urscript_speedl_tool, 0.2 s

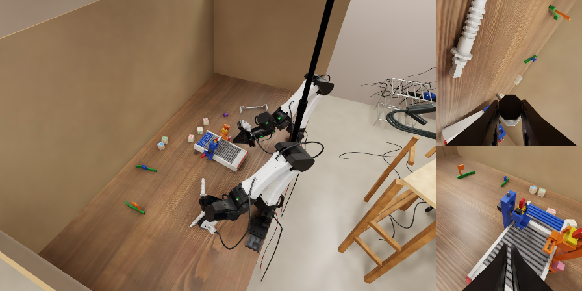R 82 880 887, -90 43 -3, -9 -12 99, 5. L -63 931 571, -63 53 57, -70 -71 -12, 22. Camera 1046, 0 72 70, 100 0 0

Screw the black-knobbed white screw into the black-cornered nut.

speedl(in_tool([-0.002, -0.001, -0.001, 0.01, 0.00, -0.01]), a=5) # right
rq_move(242) # right
speedl(in_tool([-0.089, 0.034, 0.076, -0.10, -0.28, 0.50]), a=5) # left
rq_move(255) # left
